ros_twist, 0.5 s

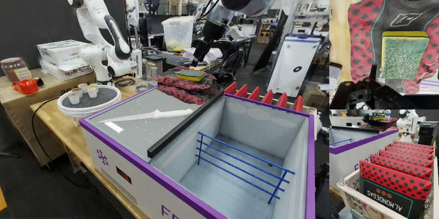R 709 99 380, 32 16 -93, -42 91 1, 88. Camera 258 629 553, 68 -53 -50, -62 -78 -1

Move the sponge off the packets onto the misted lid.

twist: {linear: {x: 0.017, y: 0.008, z: -0.045}, angular: {x: 0.01, y: 0.00, z: -0.03}}
gripper: {position: 0.088}
